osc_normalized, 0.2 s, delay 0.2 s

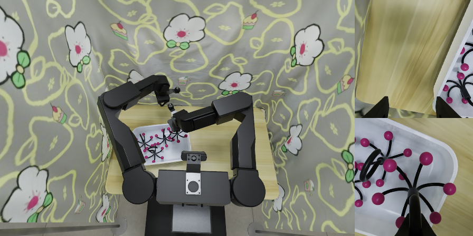R 348 75 215, 17 11 -98, 51 -86 -1, 7. L 512 179 201, -8 14 -99, -94 -35 3, 44. Camera -122 45 1209, 46 3 -89, 4 -100 -1

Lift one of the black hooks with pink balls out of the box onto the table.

[-0.001, 0.000, 0.004, 0.000, 0.000, 0.000, 1.00, 0.000, 0.000, 0.000, 0.000, 0.000, 0.000, 0.10]
